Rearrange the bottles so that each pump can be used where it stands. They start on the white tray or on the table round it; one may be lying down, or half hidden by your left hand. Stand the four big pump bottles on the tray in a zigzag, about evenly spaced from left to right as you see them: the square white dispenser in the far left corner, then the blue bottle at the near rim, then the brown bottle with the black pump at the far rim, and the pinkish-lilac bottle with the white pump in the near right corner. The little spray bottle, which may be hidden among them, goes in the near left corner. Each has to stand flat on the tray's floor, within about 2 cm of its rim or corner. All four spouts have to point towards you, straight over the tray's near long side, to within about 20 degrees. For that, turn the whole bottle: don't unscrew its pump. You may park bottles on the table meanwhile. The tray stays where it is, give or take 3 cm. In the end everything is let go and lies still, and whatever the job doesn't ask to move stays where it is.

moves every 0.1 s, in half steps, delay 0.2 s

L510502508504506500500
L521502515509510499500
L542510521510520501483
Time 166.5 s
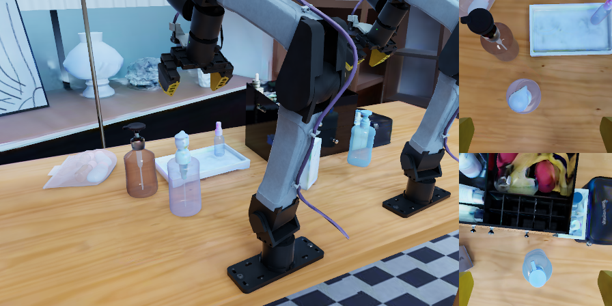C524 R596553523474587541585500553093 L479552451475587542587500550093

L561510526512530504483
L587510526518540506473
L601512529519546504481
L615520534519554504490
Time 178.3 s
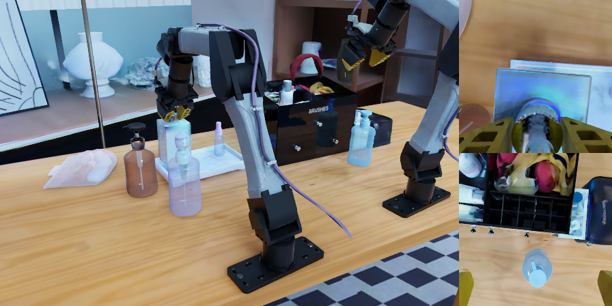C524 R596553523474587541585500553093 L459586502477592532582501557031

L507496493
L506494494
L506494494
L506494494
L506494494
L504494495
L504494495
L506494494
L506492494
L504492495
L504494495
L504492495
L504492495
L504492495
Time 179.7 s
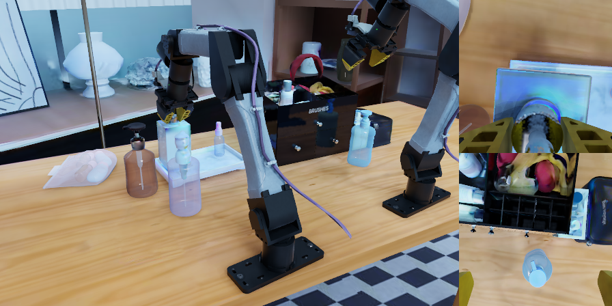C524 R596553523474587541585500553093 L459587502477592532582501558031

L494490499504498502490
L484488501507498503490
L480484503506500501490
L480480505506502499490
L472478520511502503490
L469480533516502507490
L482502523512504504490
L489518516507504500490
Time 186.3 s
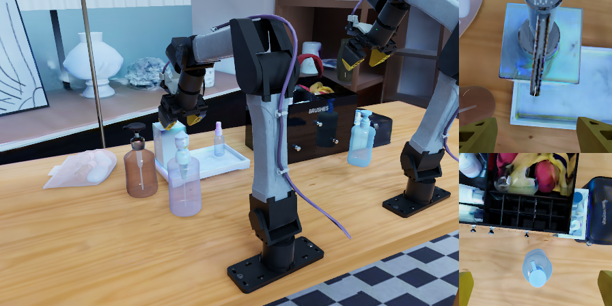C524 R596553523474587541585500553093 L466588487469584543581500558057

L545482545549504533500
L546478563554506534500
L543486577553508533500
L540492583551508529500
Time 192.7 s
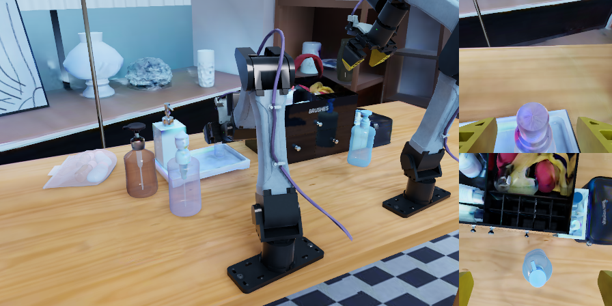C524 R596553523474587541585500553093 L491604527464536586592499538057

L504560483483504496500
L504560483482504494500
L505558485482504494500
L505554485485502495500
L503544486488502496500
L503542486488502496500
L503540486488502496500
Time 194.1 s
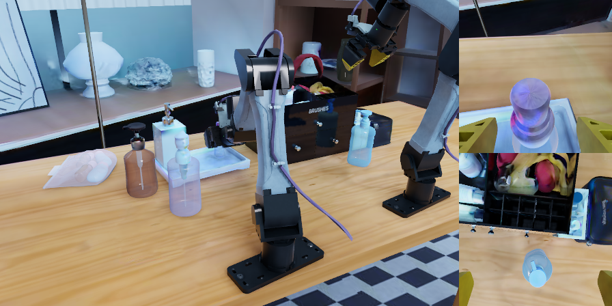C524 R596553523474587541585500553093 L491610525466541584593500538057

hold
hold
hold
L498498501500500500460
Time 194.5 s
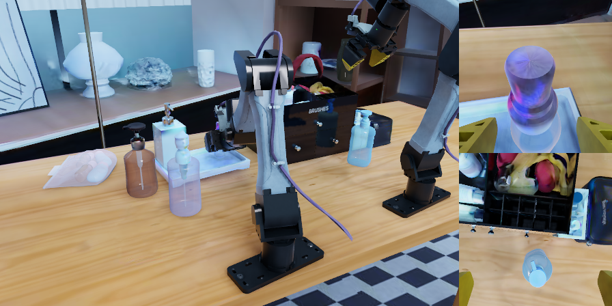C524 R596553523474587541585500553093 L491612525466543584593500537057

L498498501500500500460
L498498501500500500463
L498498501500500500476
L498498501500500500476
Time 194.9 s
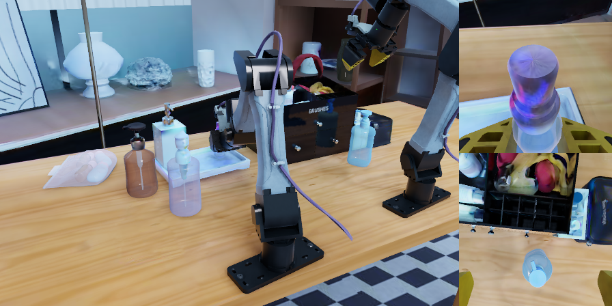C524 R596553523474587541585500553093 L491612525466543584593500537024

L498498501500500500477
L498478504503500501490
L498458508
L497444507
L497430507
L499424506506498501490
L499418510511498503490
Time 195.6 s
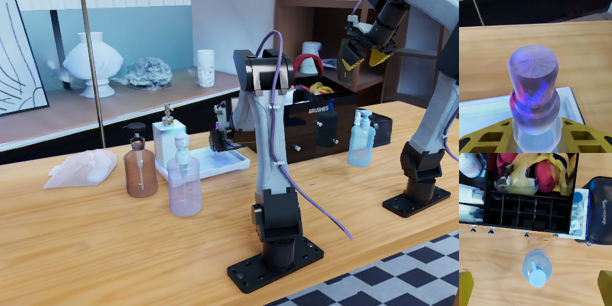C524 R596553523474587541585500553093 L491612525467545583593500537024

L500432512514500503490
L500450512511500503490
L500452512514500503490
L500450512514500503490
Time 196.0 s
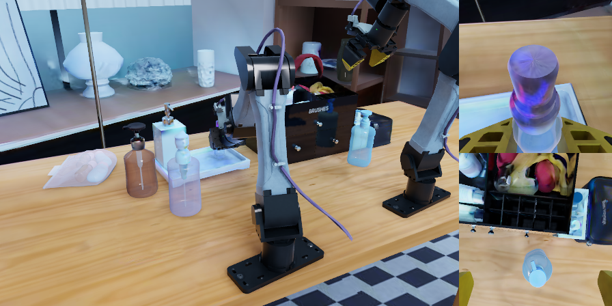C524 R596553523474587541585500553093 L491610523467548581593501537024

L500450512514500503490
L500450512514500503490
L500450512514500503490
L500450512514500503490
L500450512514500503490
L500452512514500503490
L500454512511500503490
L499464510511500503490
L501474509508500502490
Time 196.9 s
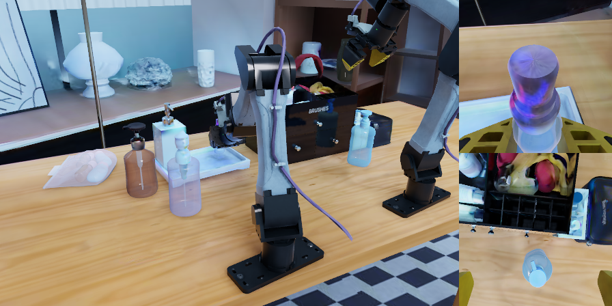C524 R596553523474587541585500553093 L491608524467546582593501537024

L501478509507500503490
L501478509508500502490
L501478509508500502490
L499476510508500502490
L501478509507500503490
L501478509508500502490
L501478509508500502490
L501476509508500502490
L501478509508500502490
L501478509508500502490
L494450509511496503490
L487424506515492505490
L481438474509482504490
L476468442503472501490
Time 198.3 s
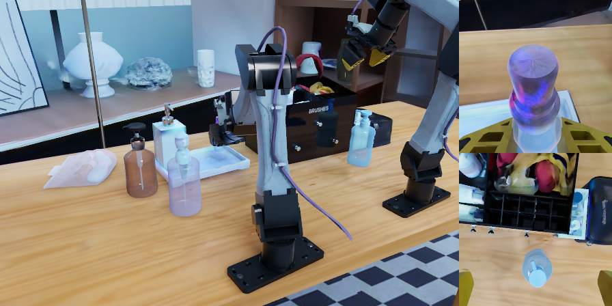C524 R596553523474587541585500553093 L491605524467544583593500537024

L459496403497456499490
L448524375492444498490
L426524355492428498490
L409512342496416500490
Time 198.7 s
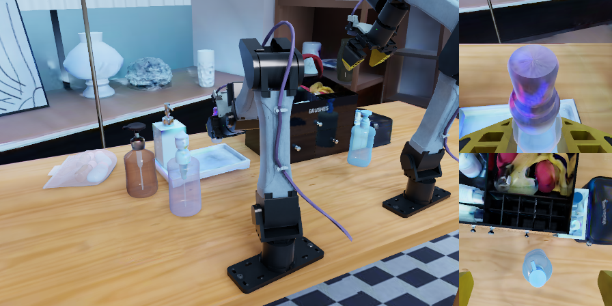C524 R596553523474587541585500553093 L489598516458541581589500546024

L399506349498412501490
L396510355498414501490
L399518391497424502490
L402524418494436501490
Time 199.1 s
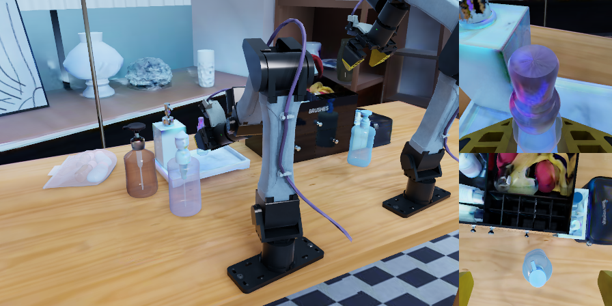C524 R596553523474587541585500553093 L475599494431542559565500576024

L419526449502452503490
L432528474508464505490
L461550479502476503490
L482562478499484503490
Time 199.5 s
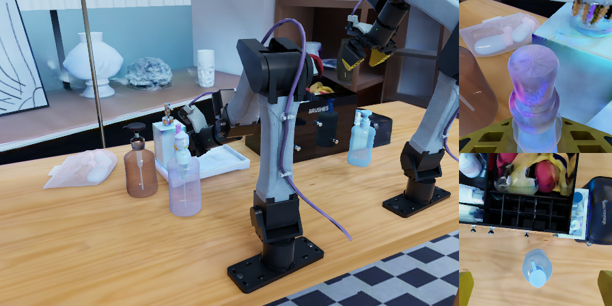C524 R596553523474587541585500553093 L462601484419542541545500590024

L491558478499488503490
L494558475497488502490
L493546481498488501490
L492538484499488503490
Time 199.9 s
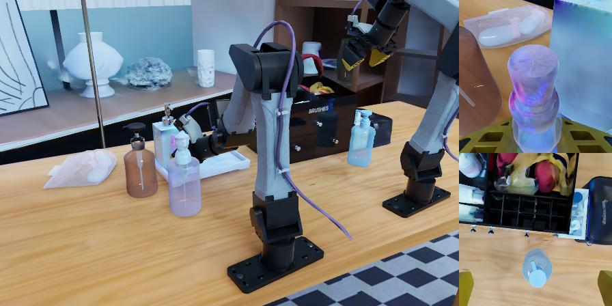C524 R596553523474587541585500553093 L461608484418542539543500590024

L493532481499488503490
L493530478497490502490
L499524487496494500490
L504520495492498498490
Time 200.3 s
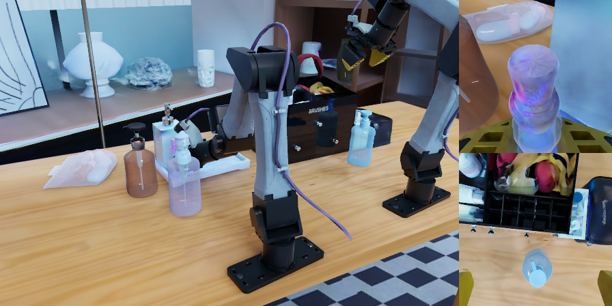C524 R596553523474587541585500553093 L461610484417540539542498591024

L503522493492498498490
L503522493492498498490
L503522493492498498490
L503522493492498498490
L503522493492498498490
L503522493492498498490
L503520493494496499490
L500514493494496499490
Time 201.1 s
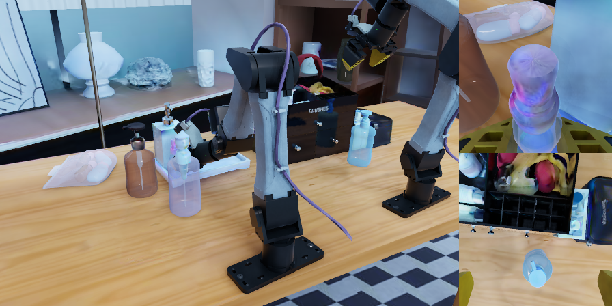C524 R596553523474587541585500553093 L461610484418541539542499591024

L499506494
L499506494
L499506494
L499506494
L499506494
L499506494
L500506496
L500506496
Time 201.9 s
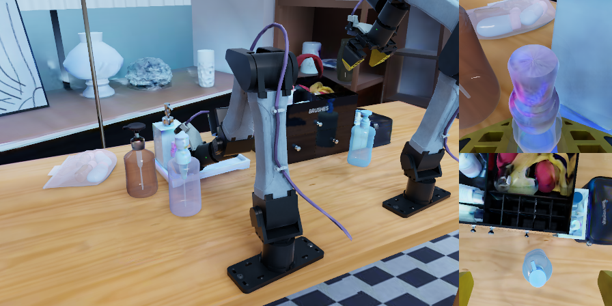C524 R596553523474587541585500553093 L461612484418542538542500591024

L501506497
L501506497
L501506497
L501506497
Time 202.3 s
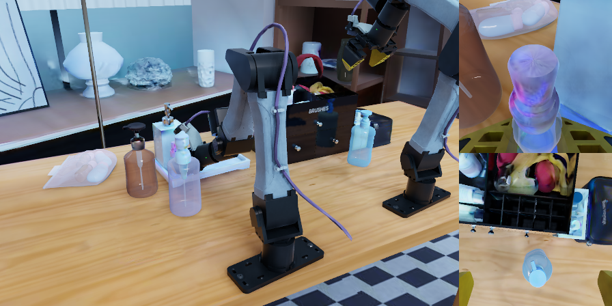C524 R596553523474587541585500553093 L461612483417541537541500591024

L501506497497500499535
L501506497497500499535
L501504497497500499527
L499494503
L499488506
L499486506507500503500
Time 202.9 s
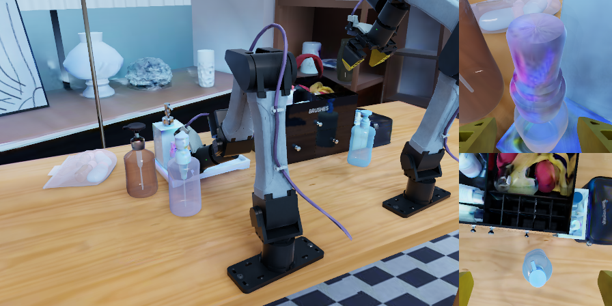C524 R596553523474587541585500553093 L461614482417544536541503591058

L507480496505498504500
L515474486503496505500
L531464478505496504500
L546454471508496505500
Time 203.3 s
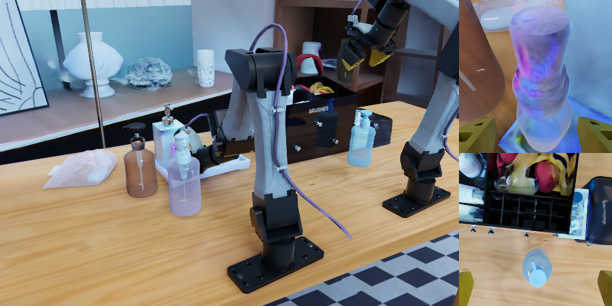C524 R596553523474587541585500553093 L461614482417544534540504592058

L555444468509496504500
L556442470509494504500
L547438485511488503500
L537436498513480502500
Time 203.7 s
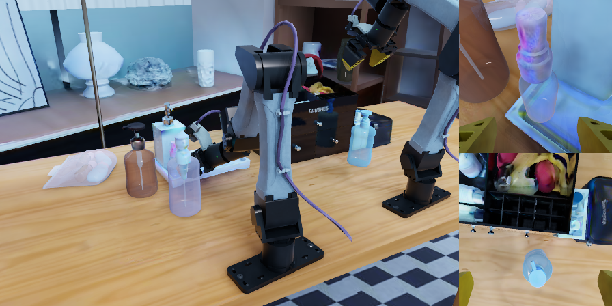C524 R596553523474587541585500553093 L470609479417543535540504591058

L528436496510476501500
L526430493510474501500
L527436471507474500500
L527438457504474500500
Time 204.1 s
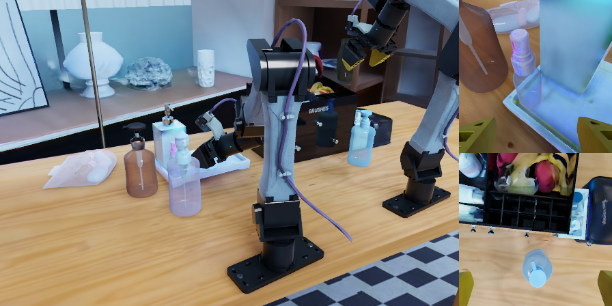C524 R596553523474587541585500553093 L477602481415543529534503594058

L525434449504476500505
L523432446504476500505
L521432440503478498500
L521432435503478498500
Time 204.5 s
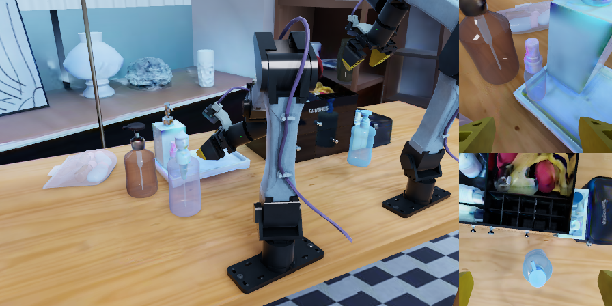C524 R596553523474587541585500553093 L481596477413545520524503597062

L517432426502478496500
L515430418501478494500
L513438407501480490500
L511446401500480486500
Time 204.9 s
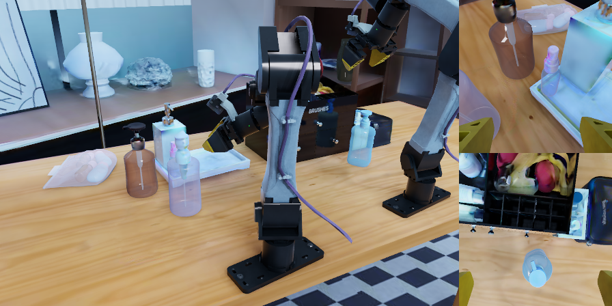C524 R596553523474587541585500553093 L485589471413547513516502599062

L504452394499480484500
L496456392499480484500
L495462402500482486500
L493466413500484488500
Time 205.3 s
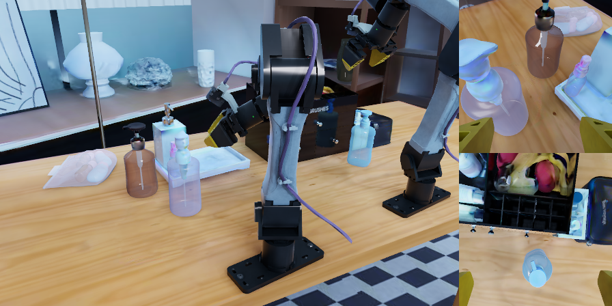C524 R596553523474587541585500553093 L486581458414551505506501600062

L495476432500490488500
L498482447499492491500
L503496470500496493500
L505508490501500494500
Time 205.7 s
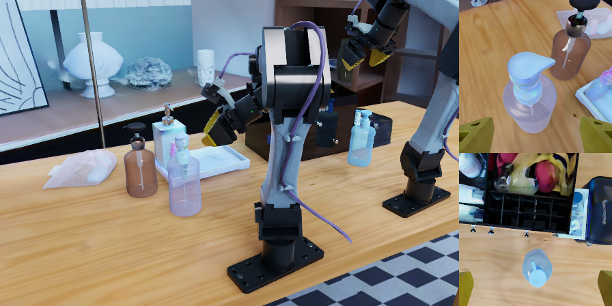C524 R596553523474587541585500553093 L484577448416554499500501600062

L505508492501502494500
L505508492
L503508493
L503508493
L505508492
L505508492
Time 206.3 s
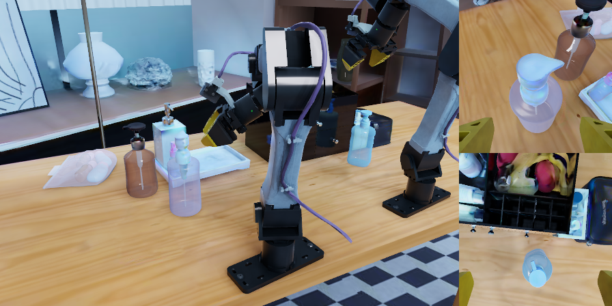C524 R596553523474587541585500553093 L484577448416554499499501600062

L505508492
L504508491
L504508491
L504508491
L505508492
L505508492
L503506493
L503504493
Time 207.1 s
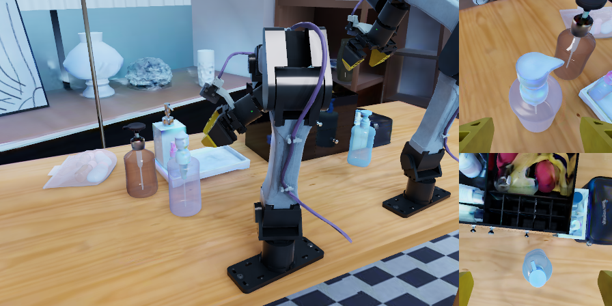C524 R596553523474587541585500553093 L484578448416555499499501600062

L503504493
L502504492
L502504492
L502504492
L502502492
L502502492
L501500494
L501500494
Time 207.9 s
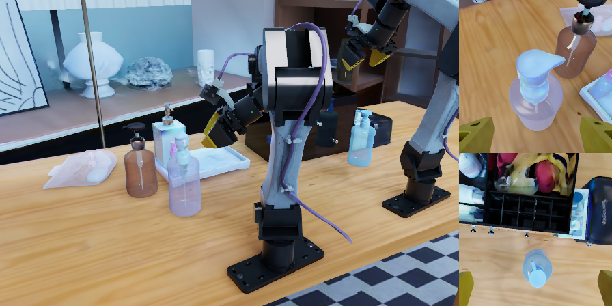C524 R596553523474587541585500553093 L485578448417555499500502600062

L501500494
L501500494
L501500494
L501500494
L500500496
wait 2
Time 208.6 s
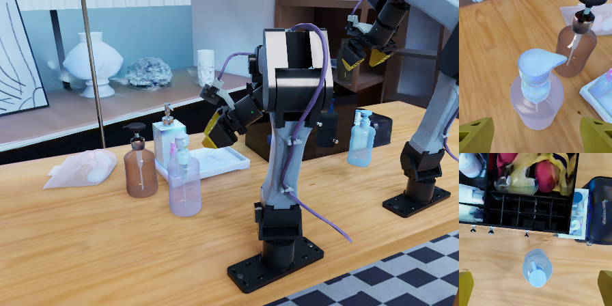C524 R596553523474587541585500553093 L485578447417556499500501600062

hold
hold
L496508500503498498500
L491514501507498496500
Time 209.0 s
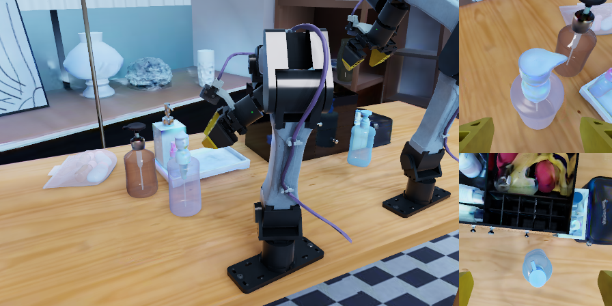C524 R596553523474587541585500553093 L485578447417556500501501600062

L482520502507498496500
L474522504505500497500
L463524509
L456528513506504501500
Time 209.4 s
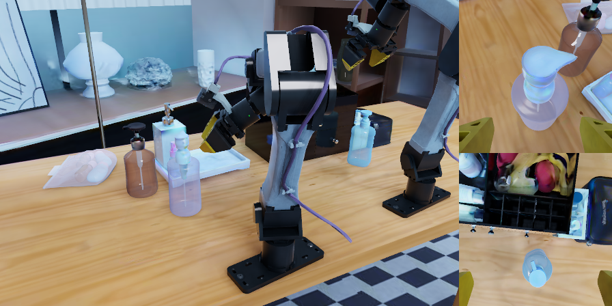C524 R596553523474587541585500553093 L482581446418557499498500600062

L457526518506506501500
L457522522508506502500
L465514527508506502500
L468510525508506502500
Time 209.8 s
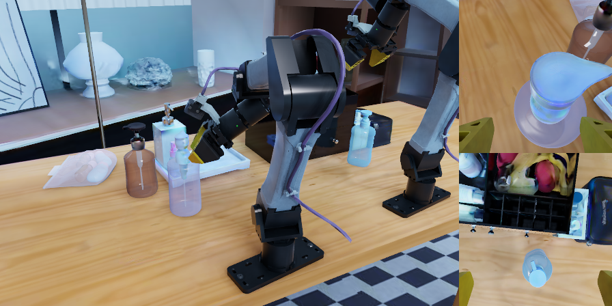C524 R596553523474587541585500553093 L476587444419558497497501600062

L477506524508506502500
L482504521507506503500
L490500518507504503500
L493498516506504501500
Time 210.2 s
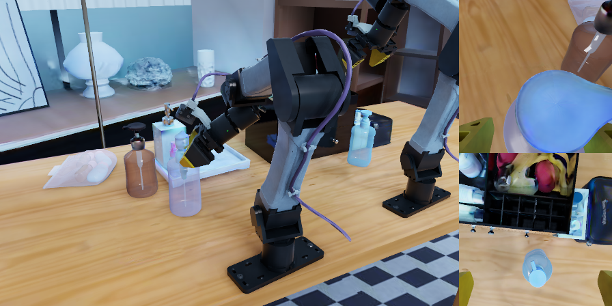C524 R596553523474587541585500553093 L472589445418558499499500600062

L496496509501502502500
L499496506497500502500
L498496504
L498496504
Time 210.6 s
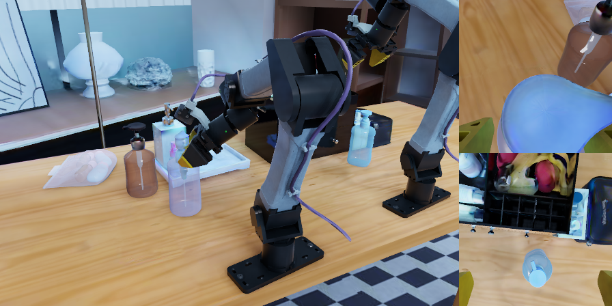C524 R596553523474587541585500553093 L471589446418557500500500600062

L498496504
L498496504
L498496504
L498496504
L498496504
L498494504
L498492504
L498490504
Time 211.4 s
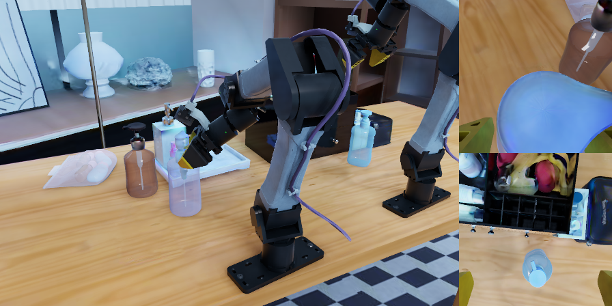C524 R596553523474587541585500553093 L471590446418558499500501600062

L497490502
L497490502
L497490502
L494478509508498505500
L491466515511498507500
L492468514511498507500
L495474510509498506500
L497494499502498503500
L502508492496498500500
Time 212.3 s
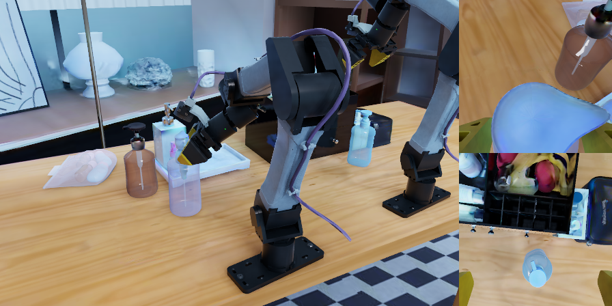C524 R596553523474587541585500553093 L471588447418557501500499600062

L502508492
L501506494
L500506493
L500504496
L500504496
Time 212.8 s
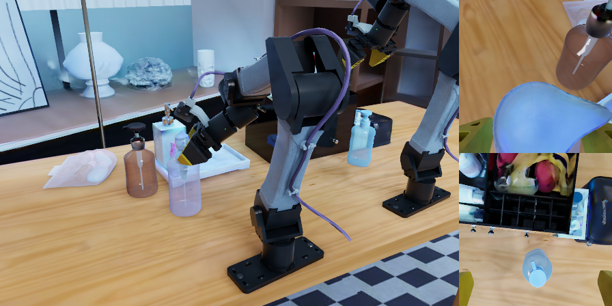C524 R596553523474587541585500553093 L471589447418557500500500600062

L500504496
L500504496
L500504496
L500504496
L500502496
L500502496
L500504496
L501504497
L500502493501500502460
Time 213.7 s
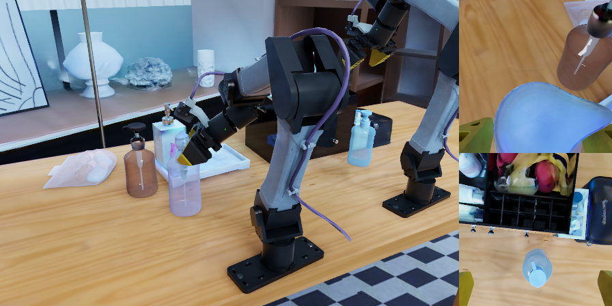C524 R596553523474587541585500553093 L471588447418557499500501600062

L500500488502498503460
L501500490502498503460
L502498492503500501466
L502498492503500501466
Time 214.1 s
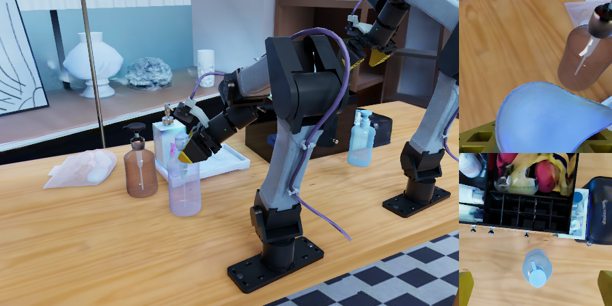C524 R596553523474587541585500553093 L471589447418557499499501600035

L502498492503500501466
L500476496505500504490
L496456500507498507490
L497444499507498507490
L496432500509498506490
L496436500510498505490
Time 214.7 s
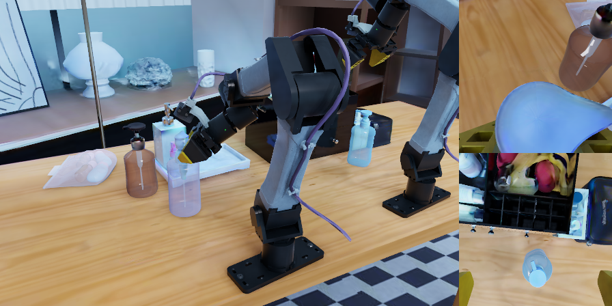C524 R596553523474587541585500553093 L471587446418557498499502600035

L496446498510498505490
L501474497504500502490
L503496501500502500490
L501496502
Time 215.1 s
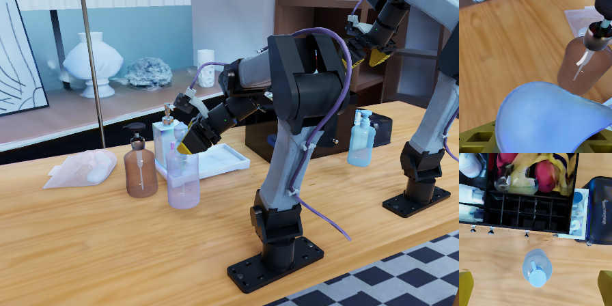C524 R596553523474587541585500553093 L470583446417556498499502600035

L501494502
L501494502
L501494502
L499494503
L499494503
L501494502
L499494503
L498494501
L499494503
L499494503
L501494502
L501494502
L498472508513504502490
L495450515520508502490
L497456518521518503490
L499462522521528503490
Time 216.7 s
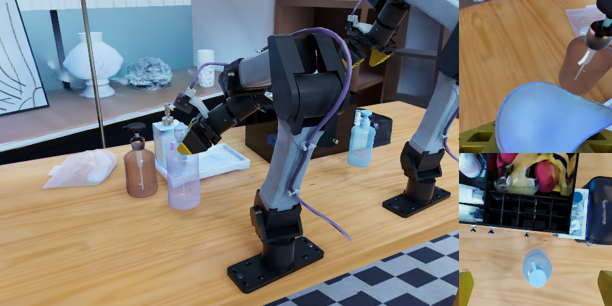C524 R596553523474587541585500553093 L471583446417556498499502600035

L500470526519542504490
L501482528514554503490
L502478537511570507490
L504466547514582510490
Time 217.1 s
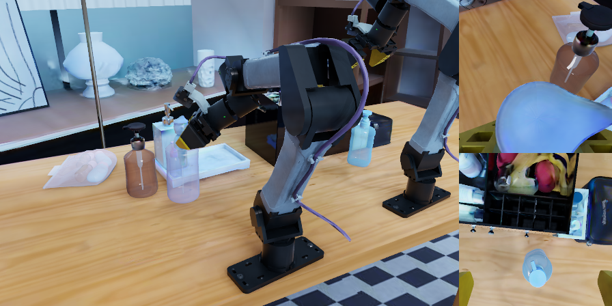C524 R596553523474587541585500553093 L471580446417555510510498599035

L508460554514588515490
L511456559512592516490
L515458562511592517490
L519458561512592519490
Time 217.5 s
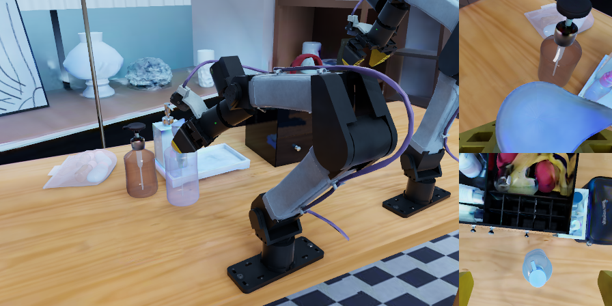C524 R596553523474587541585500553093 L470580445425556536542498591035

L524466561511592517490
L525472560511592514490
L529464555513592513490
L532458551515594512490
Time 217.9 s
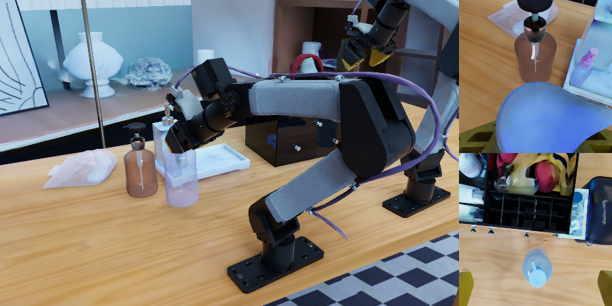C524 R596553523474587541585500553093 L469581447441558556568500573035

L535450549517596513490
L537440548521596515490
L537438545524592516490
L540444538526586515490
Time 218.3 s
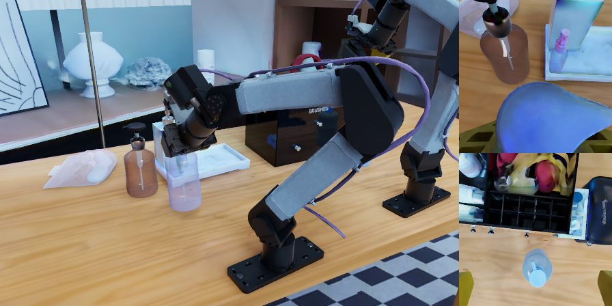C524 R596553523474587541585500553093 L470584449461561569586497551035

L539454532525574513490
L536460527524566511490
L528478525525550513490
L519494523526538515490
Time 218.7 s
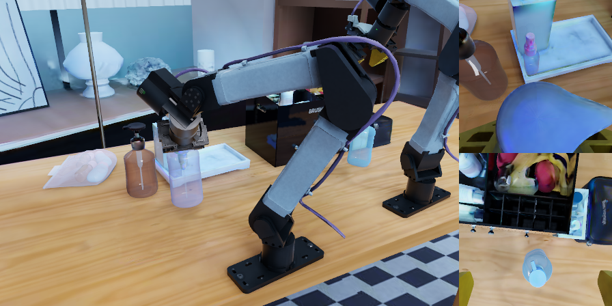C524 R596553523474587541585500553093 L473584452488560579598496518035

L515496521526526515490
L514500519525520510490
L507492519524516509490
L504484521524516509490
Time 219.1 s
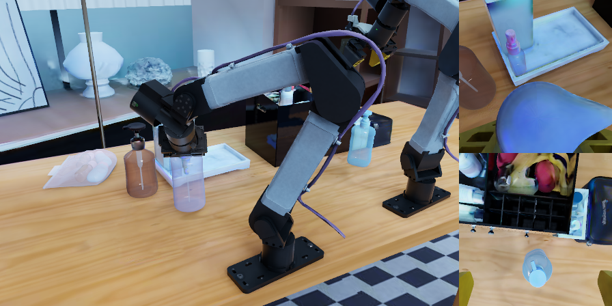C524 R596553523474587541585500553093 L475588452495559581600498508035

L504482518521514508490
L507482515520512506490
L512486511514510500490
L517492508510508496490
